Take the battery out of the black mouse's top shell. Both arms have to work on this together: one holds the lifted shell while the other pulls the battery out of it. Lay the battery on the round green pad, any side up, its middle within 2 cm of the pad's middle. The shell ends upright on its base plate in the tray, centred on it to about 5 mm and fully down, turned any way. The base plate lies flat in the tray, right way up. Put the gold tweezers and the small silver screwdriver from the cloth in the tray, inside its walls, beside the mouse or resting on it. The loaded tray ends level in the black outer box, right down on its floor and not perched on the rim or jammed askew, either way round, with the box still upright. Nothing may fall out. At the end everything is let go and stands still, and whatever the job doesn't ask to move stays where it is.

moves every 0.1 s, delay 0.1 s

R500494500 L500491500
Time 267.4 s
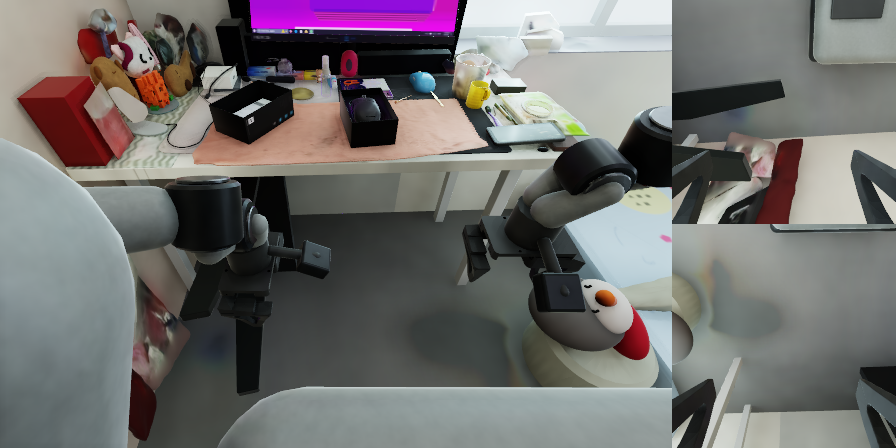C546 R562603321501600500400501502090e621535263 L471615320501600500498500400089e414526268

R500488501 L500484499
R500478501 L500468500
R501471501 L500458500
R502464503e496469497 L500450501e506461483
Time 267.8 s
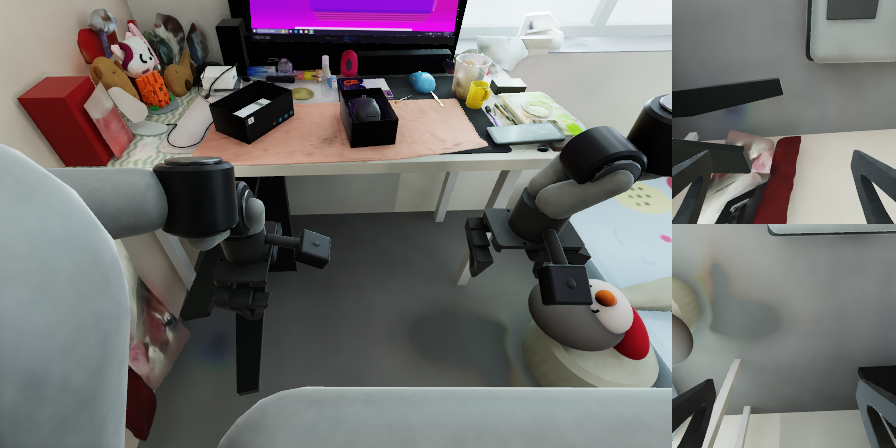C546 R561598321500600499400500503090e620532262 L471606320501600499498499400089e415521266

R502460503e495467496 L499449500e508460481
R503458504 L498445504
R502459504 L499446503
R502468502 L500455499
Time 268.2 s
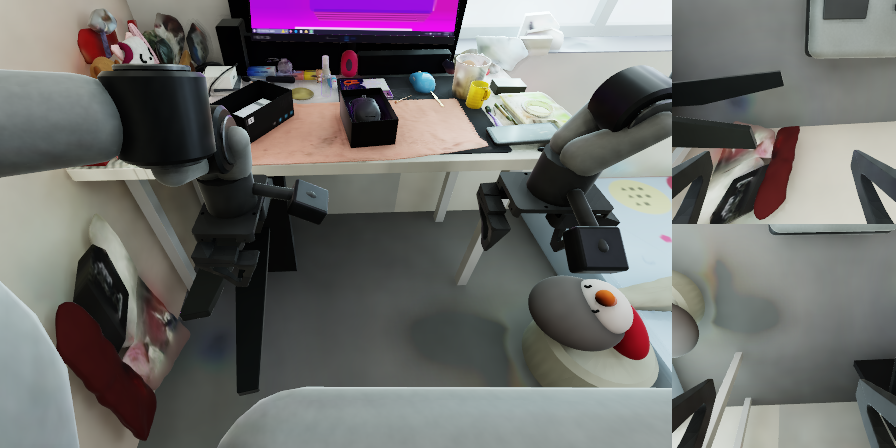C546 R561583321500600499400500502090e619522261 L470586320501600500499500400089e417509259

R502473502 L501461499
R502479503e495484496 L501472499e509481486
R502483502e495485496 L500479499e510483488
R500489502 L500487503
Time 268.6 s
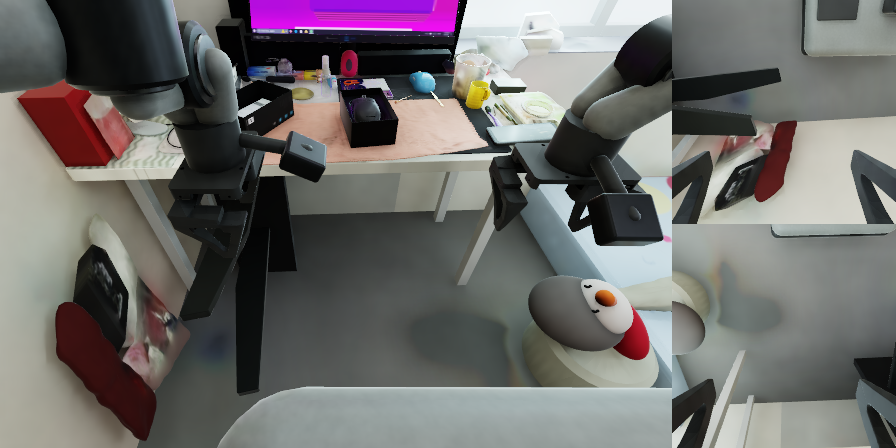C546 R562574321501600499400501503090e618516260 L470572319501600499499499400089e419502253

R499494503 L503493503
R499499502 L503501499
L501501498
L501501499
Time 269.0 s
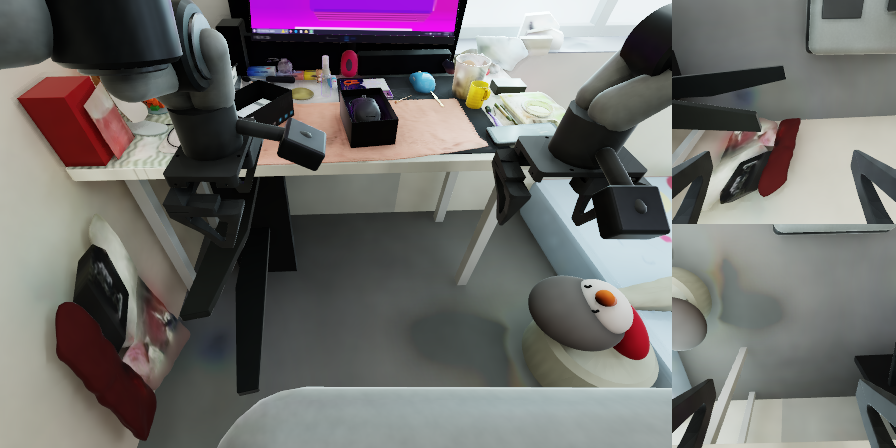C546 R562573321501600500400501502090e617515259 L470569320500600501499501400089e420500252

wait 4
B505501500
B510502500
B515503500
B518504500
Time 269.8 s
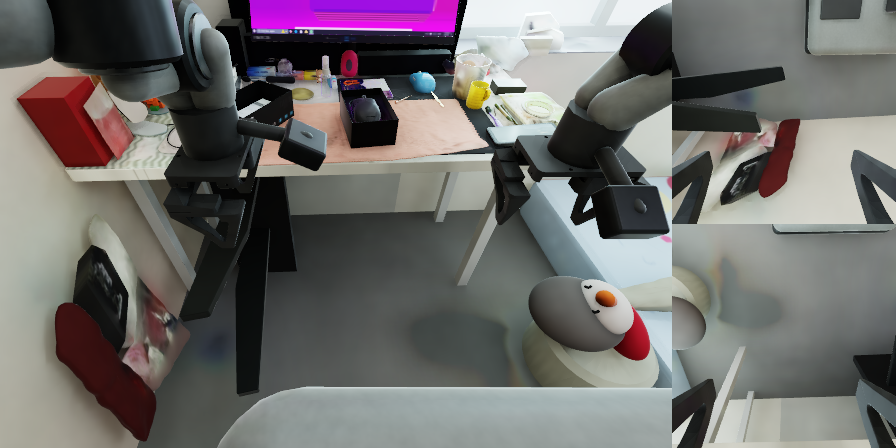C546 R562573322501600500400501502090e617515260 L470569321501600501498501400089e420500252

B519504500
B519505500
B519505500
B519505500
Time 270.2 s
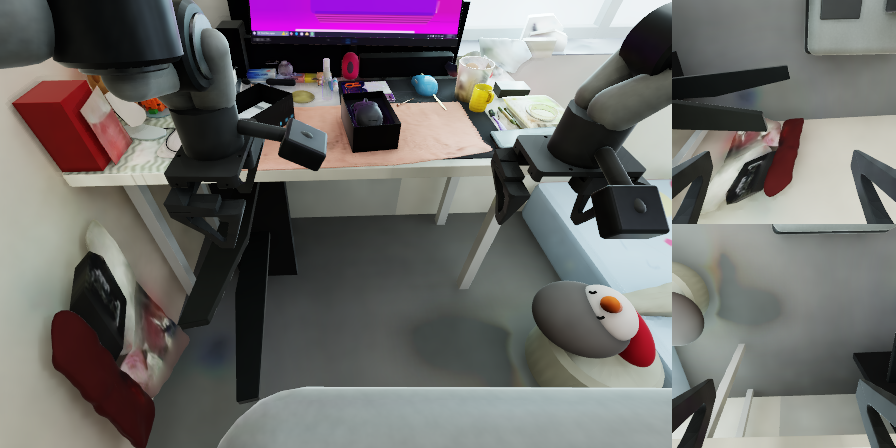C546 R561568322501600500400501500090e617510261 L470564320501600501500501400089e420495251

B519505500
B519504500
B519504500
B520504500
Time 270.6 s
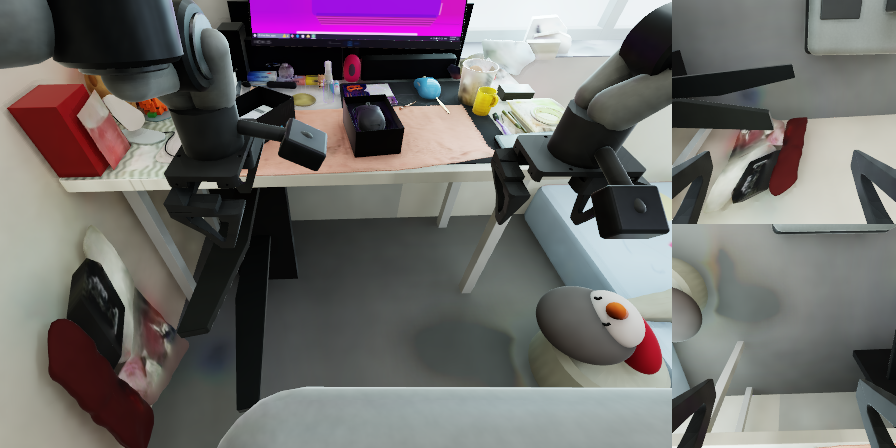C546 R558574319501600500400501502090e613516257 L466571318501600501498501400089e416501249

B520505501
B520505501
B519505500
B519505500
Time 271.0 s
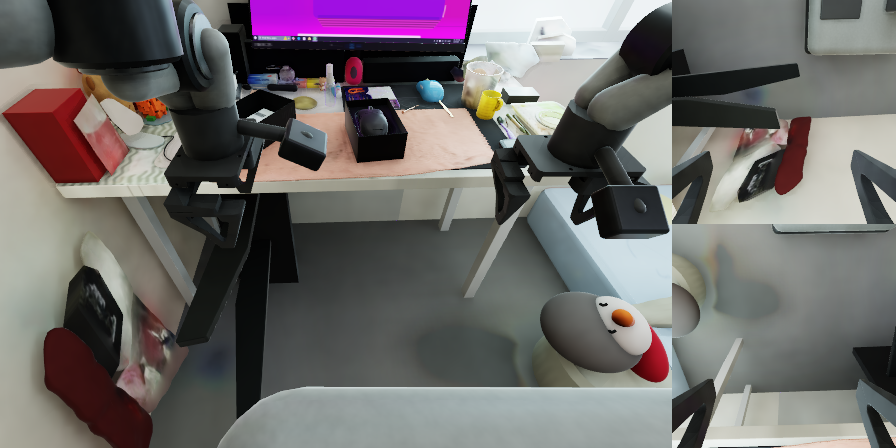C546 R567578323501600500400501501090e623521261 L476575321501600501499501400089e425506252

B519505500
B519505500
B519504500
B519504501
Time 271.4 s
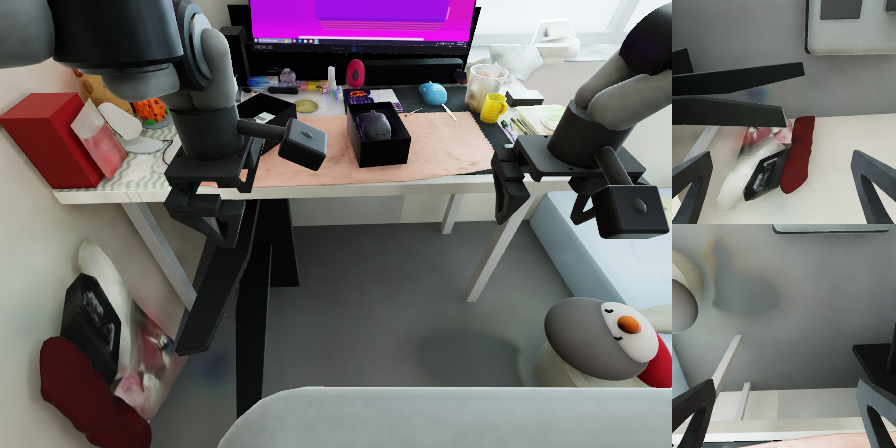C546 R562573321501600500400501501090e618516260 L471570319501600501499501400089e421501250

B519504501
B519505500
B520505500
B520505500
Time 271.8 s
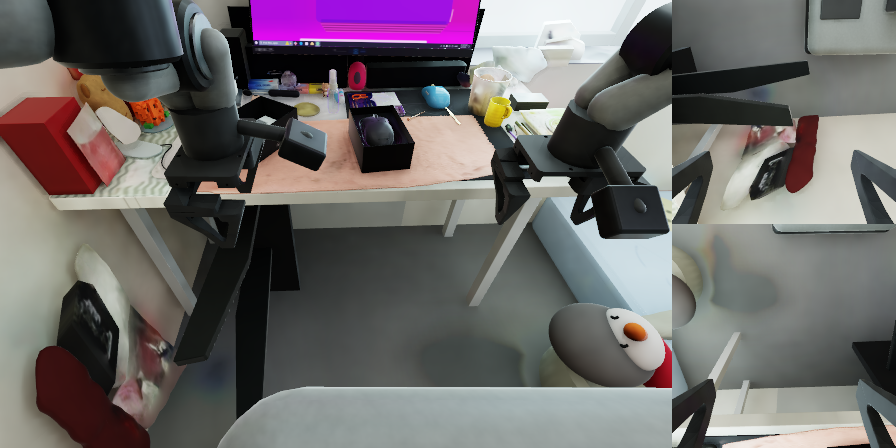C546 R563574322501600500400501501090e619517261 L472571321501600501499501400089e421502252

B520505500
B519505501
B519504501
B519504500
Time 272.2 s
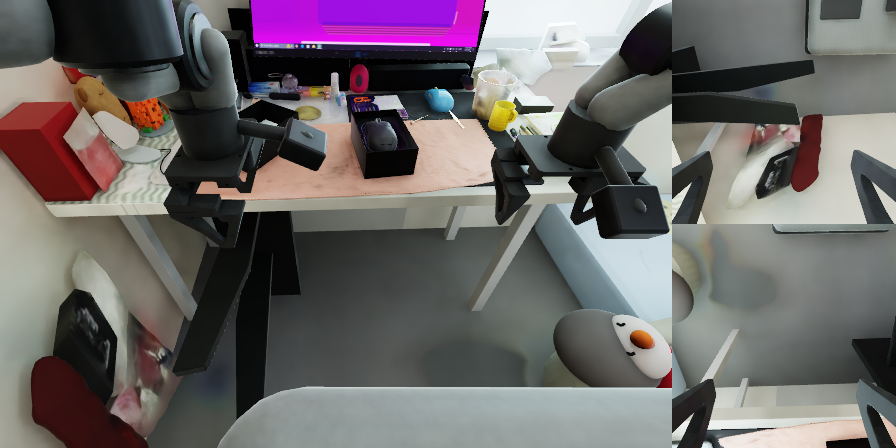C546 R562573322501600500400501501090e618516261 L471570320501600501499501400089e421501251

B519504500
B519505500
B519505500
B519505501
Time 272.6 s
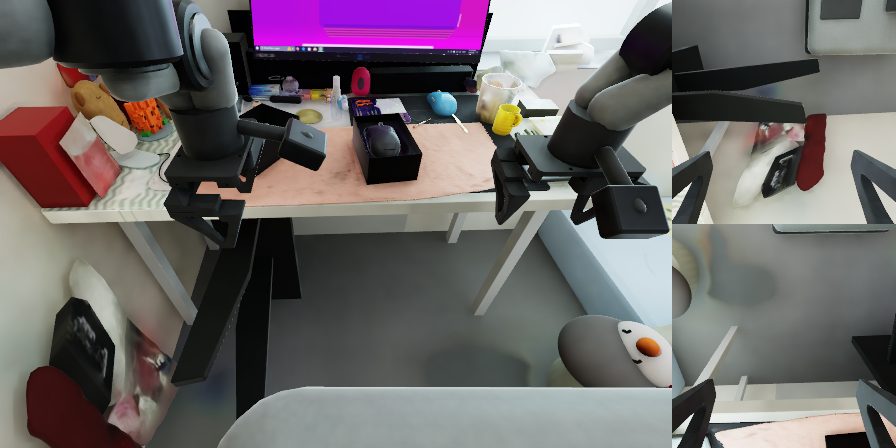C546 R560575322501600500400501501090e616517261 L469572321501600501499501400089e419502252

B520505500
B520504500
B520504501
B519504500
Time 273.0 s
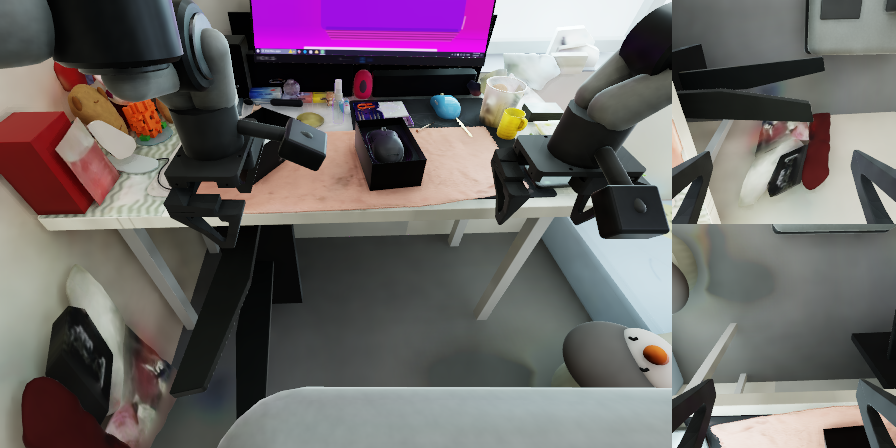C545 R564574326501600500400501502090e620516264 L473571324501600501498501400089e422501256

B519505500
B519505500
B519505501
B519505500
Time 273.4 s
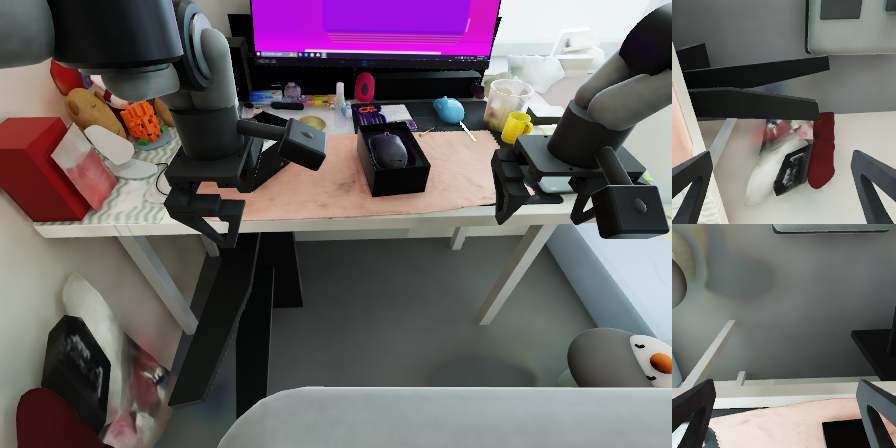C546 R564573325501600500400501501090e620515264 L473570324501600501499501400089e423500255

B519505500
B519505501
B519504501
B519504500
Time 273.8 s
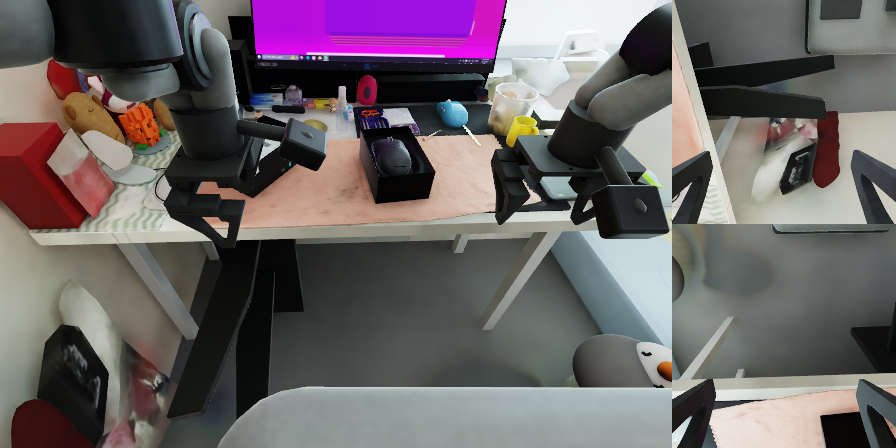C546 R561574323501600500400501501090e617516262 L470571321501600501499501400089e420502252

B519504500
B519505500
B520505500
B520505500
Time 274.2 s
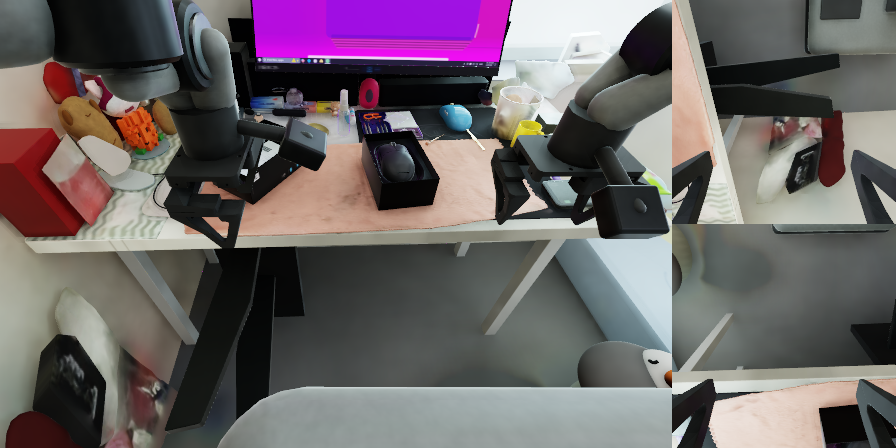C546 R561573321501600500400501502090e617516259 L470570320501600501498501400089e420501251

B520505501
B519505500
B519504500
B519504500
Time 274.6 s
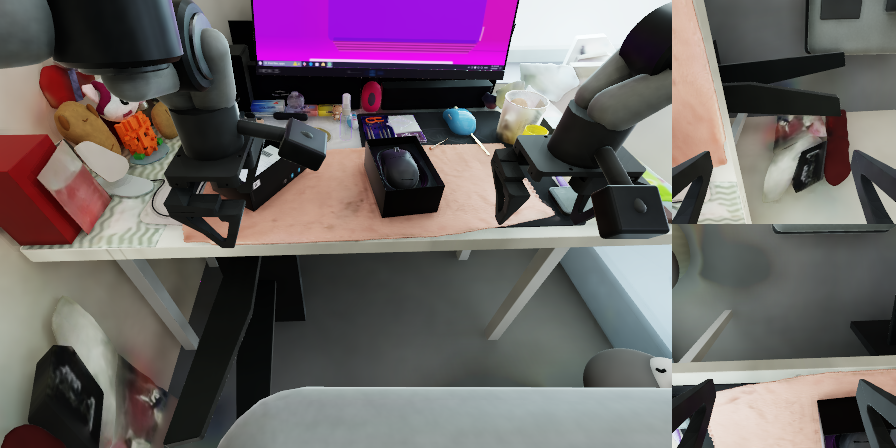C546 R562575322501600500400501502090e618517260 L471571321501600501498501400089e420502252

B519504501
B519505501
B519505500
B519505500
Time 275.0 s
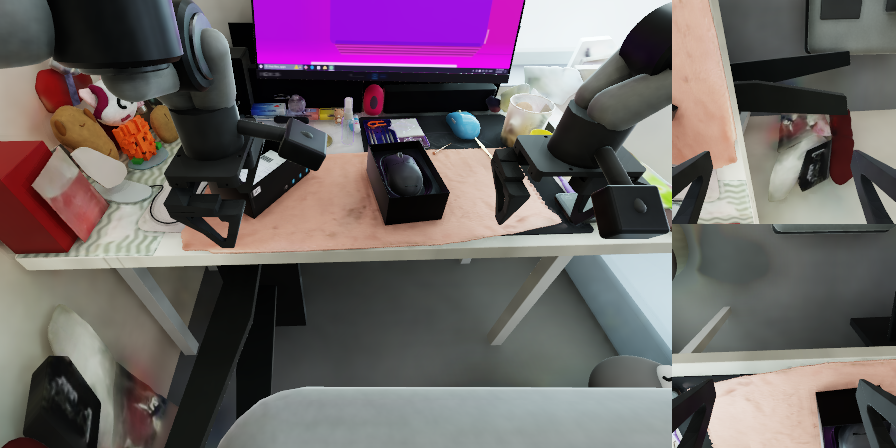C546 R564574322501600500400501501090e619516260 L472571320501600501499501400089e422501252

B519505500
B519504500
B520504500
B520504501
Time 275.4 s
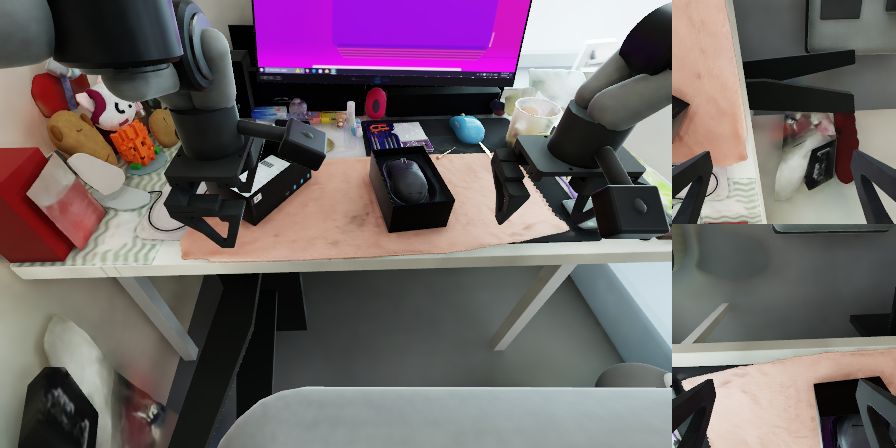C546 R561575321501600500400501501090e617517259 L470572319501600501499501400089e420502250

B520505500
B519505500
B519505501
B519505500
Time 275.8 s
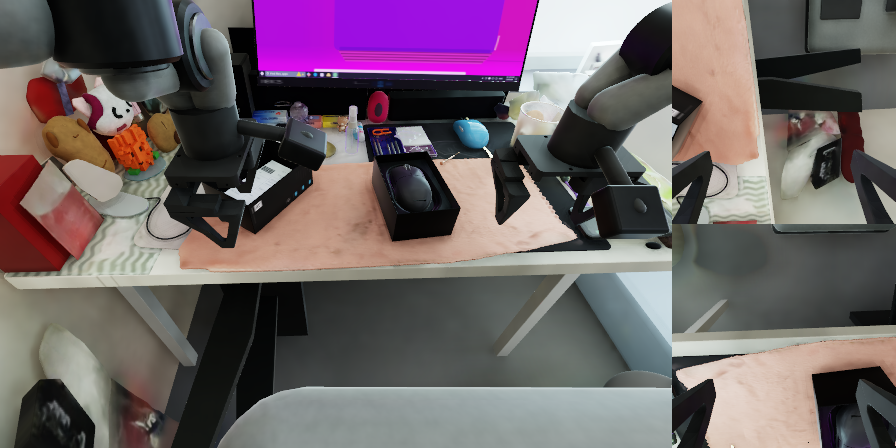C547 R563576321501600500400501500090e620518260 L472572319501600501500501400089e422503250

B519505500
B519505500
B519504500
B519504501
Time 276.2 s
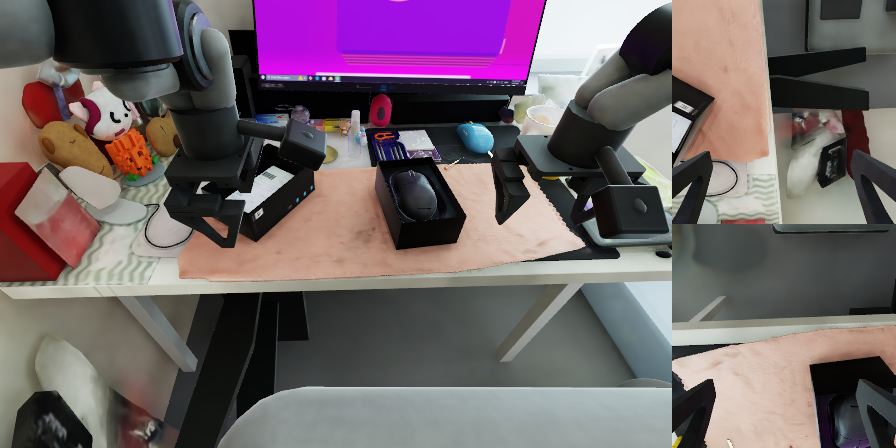C546 R564571323501600500400501501090e620513262 L473568321501600501499501400089e422499252

B519504501
B519505500
B519505500
B519505500
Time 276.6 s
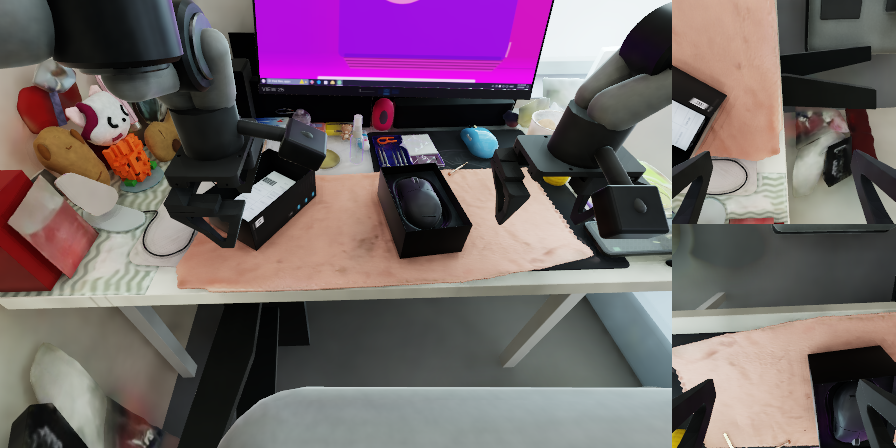C546 R564573320501600500400501502090e620515258 L473570318501600501498501400089e423500250

B520505500
B520504501
B520504500
B519504500
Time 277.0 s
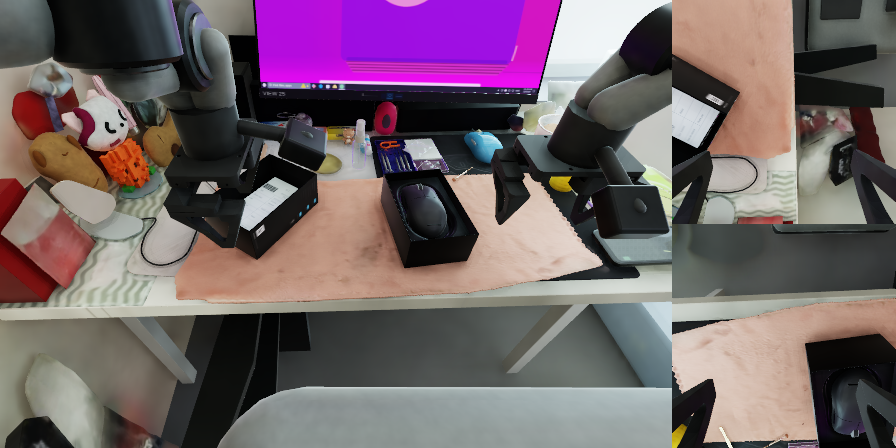C545 R562572323501600500400501502090e617515261 L470569323501600501498501400089e419500254

B519505500
B519505501
B519505501
B519505500
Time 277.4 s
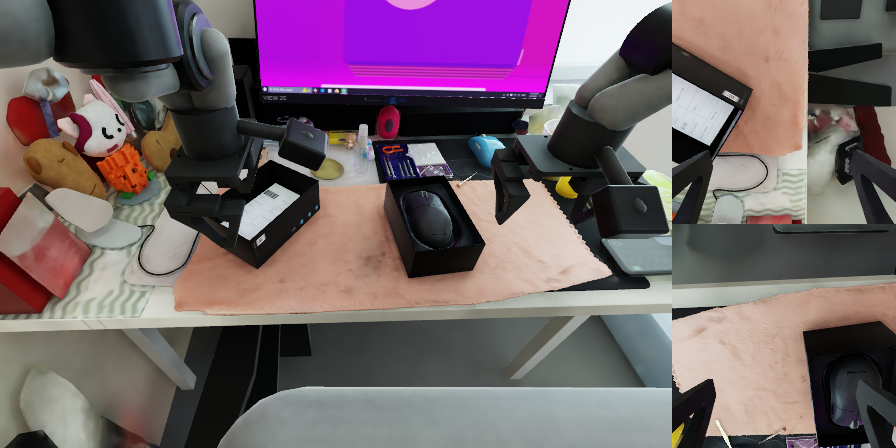C546 R560574321501600500400501502090e615517259 L469571320501600501498501400089e418502251

B519505500
B519504500
B519504500
B519504500
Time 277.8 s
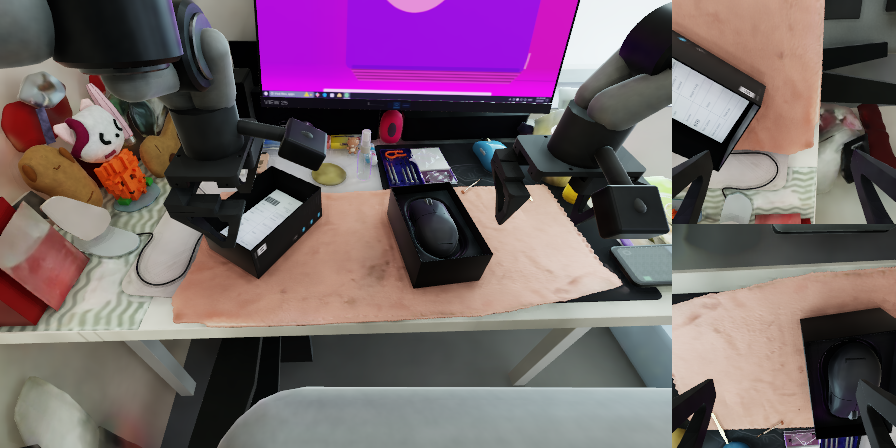C546 R562574321501600500400501502090e618517259 L471571320501600501498501400089e420502251

B519505501
B519505501
B520505500
B520505500
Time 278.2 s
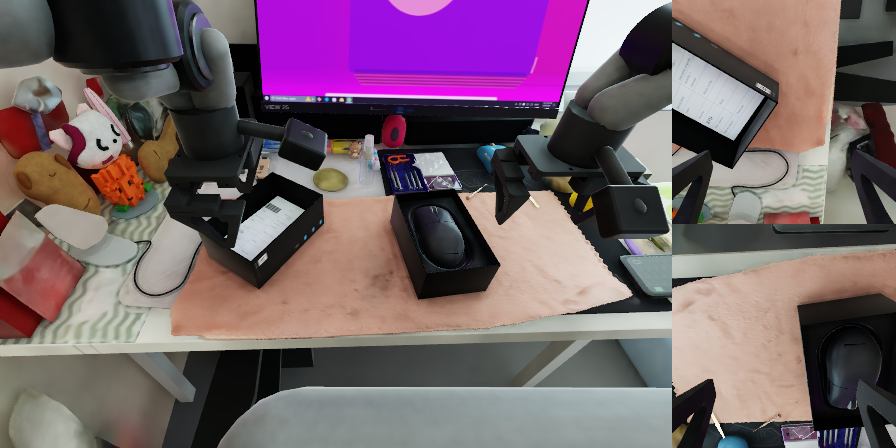C546 R563573320501600500400501503090e618516258 L472570320501600501497501400089e421501252

B520505500
B519505500
B519504500
B519504501
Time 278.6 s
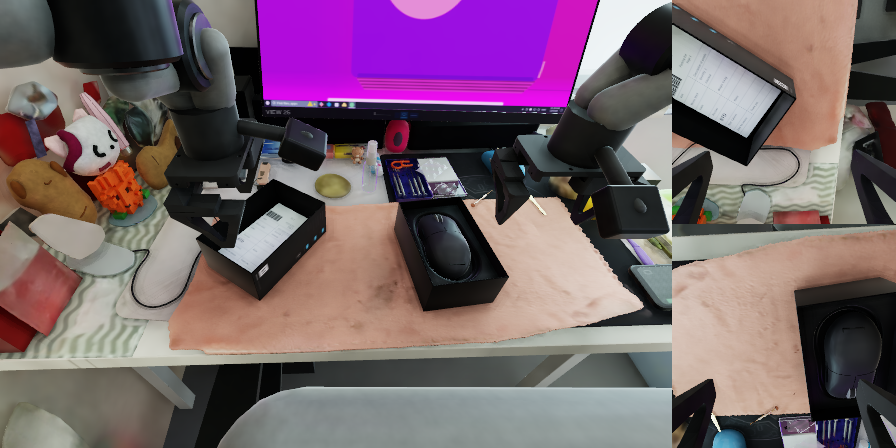C546 R566574320501600500400501501090e622516258 L475570318501600501499501400089e425501250

B519504501
B519505500
B519505500
B519505500
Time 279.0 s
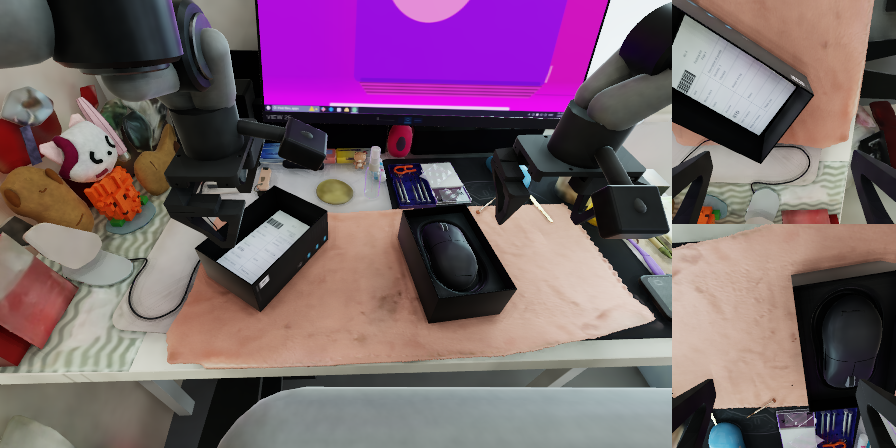C546 R562573322501600500400501502090e618516260 L471570321501600501498501400089e420501253

B519504500
B519504500
B519504500
B515504500
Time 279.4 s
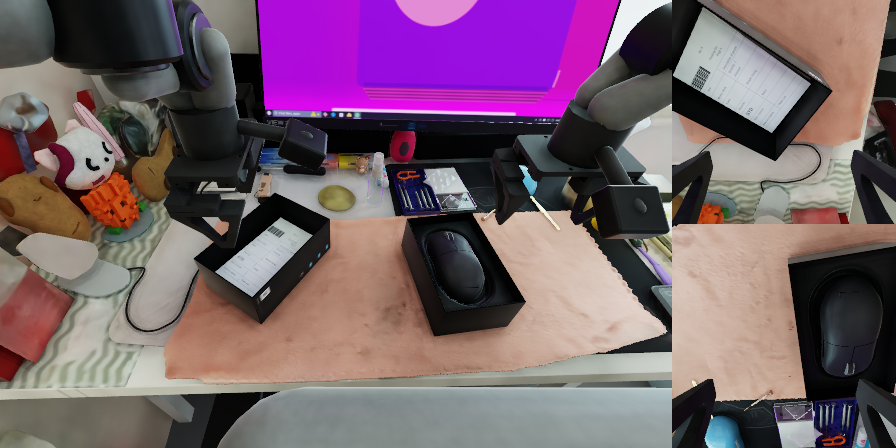C545 R560573327501600500400501501090e616515265 L469570325501600501499501400089e419501256

B510503500
B505502500
hold
hold
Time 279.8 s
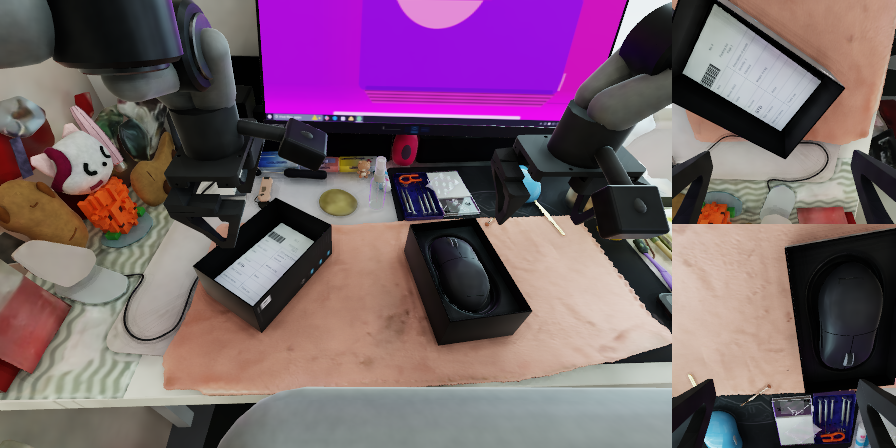C546 R561573322501600500400501502090e616516260 L470570321501600501498501400089e419500253

hold
R492504500
R485509500500498500500
R471517499499496501488
R461525497497496501488
R463529496497496501490e491517525
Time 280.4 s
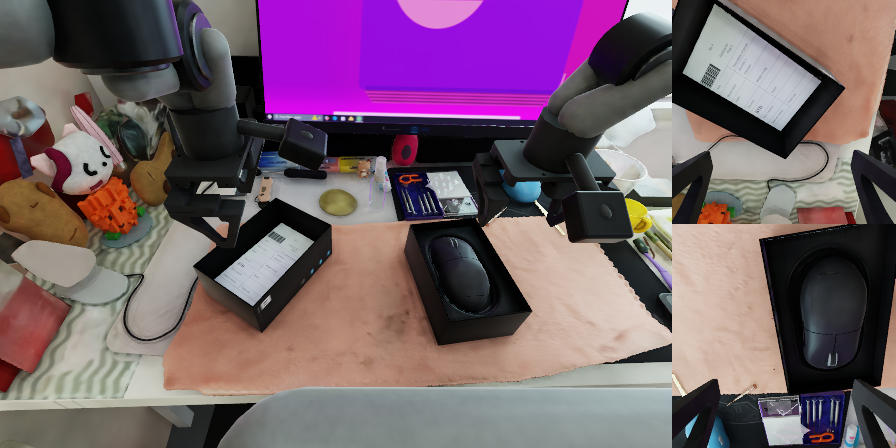C546 R554577323501600501400501501080e616520264 L470570321501600501498501400089e419500253

R471528497499496501500e490509519
R486518503
R494514504
R498512499
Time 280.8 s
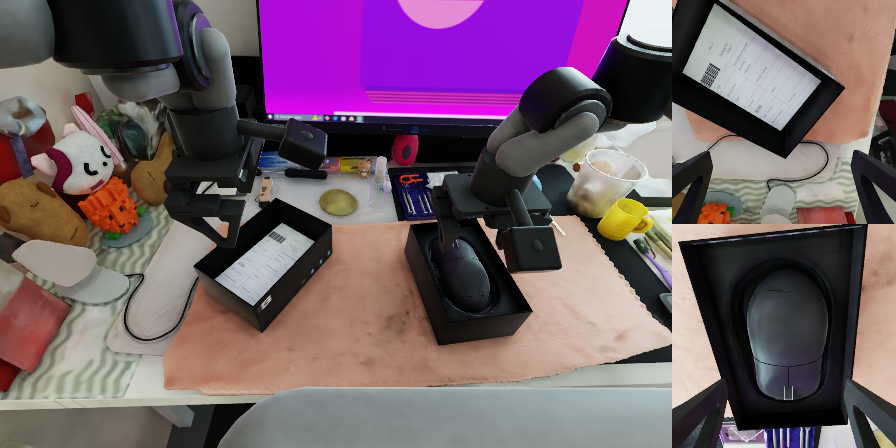C546 R545586323501600500400501496074e614525272 L470570321501600501498501400089e419500253

R498507497e498496501
R498501499e498493500
hold
hold
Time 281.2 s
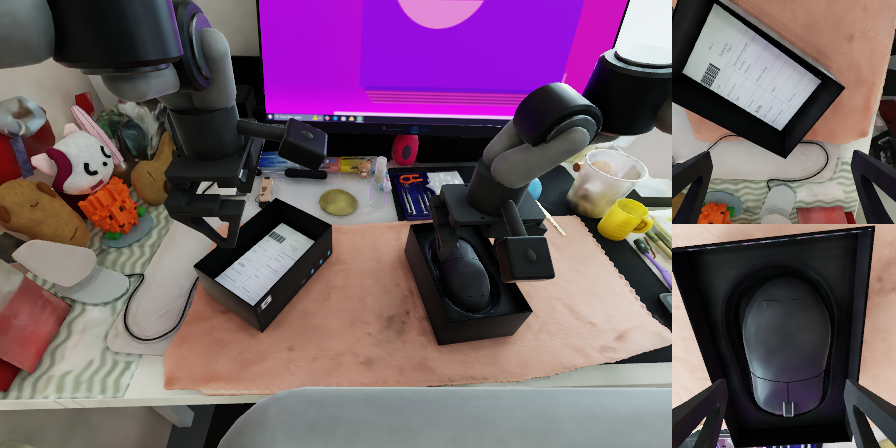C546 R545589322501600498400500496074e613525272 L470570321501600501498501400089e419500253

hold
hold
R500507500
R500514500
R499518499
